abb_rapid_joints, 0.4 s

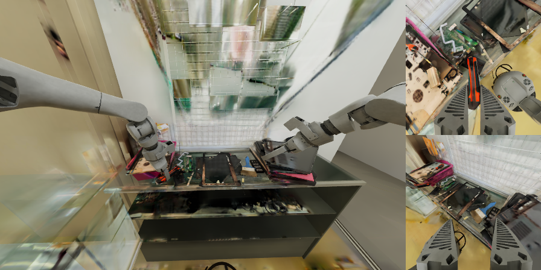R joints -32 -83 8 -114 62 -73 40, 554 -318 231, 50 40 -77, 61 -79 -1, 119. L joints -85 48 143 -112 -114 54 12, 534 244 105, 27 -1 -96, -65 -74 -17, 33. Base. Camera 52 26 572, 91 1 -41, 0 -100 -2
T_ROB_R: MoveAbsJ [-32.1,-83.4,7.9,-113.7,61.7,-72.9,40.1], vmax, fine, tool0;
T_ROB_R: g_MoveTo 119.0;
T_ROB_L: MoveAbsJ [-84.7,48.4,143.5,-111.7,-114.1,53.5,12.2], vmax, fine, tool0;
T_ROB_L: g_MoveTo 33.4;
Set_base [0.0,0.0,0.0];

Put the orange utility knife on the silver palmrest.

T_ROB_R: g_MoveTo 118.9;
T_ROB_L: MoveAbsJ [-86.3,48.2,143.1,-111.3,-114.7,55.0,11.5], vmax, fine, tool0;
T_ROB_L: g_MoveTo 0.0;
